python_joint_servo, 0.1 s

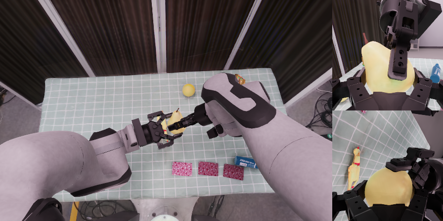R joints 4 4 5 -137 60 121 68, 443 -28 184, -12 74 -67, -51 53 68, 65. L joints -17 9 6 -153 -121 104 124, 444 -27 186, 39 -92 -9, -92 -38 -9, 69. Camera 198 -12 915, 38 3 -92, 5 -100 -1
right.servo_j([0.077, 0.062, 0.086, -2.398, 1.052, 2.115, 1.178])
right.gripper.move(0.065)
left.servo_j([-0.294, 0.164, 0.109, -2.662, -2.118, 1.819, 2.160])
left.gripper.move(0.069)

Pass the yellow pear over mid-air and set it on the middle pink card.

right.servo_j([0.077, 0.064, 0.087, -2.396, 1.046, 2.117, 1.179])
right.gripper.move(0.025)
left.servo_j([-0.293, 0.166, 0.111, -2.664, -2.117, 1.811, 2.156])
left.gripper.move(0.085)
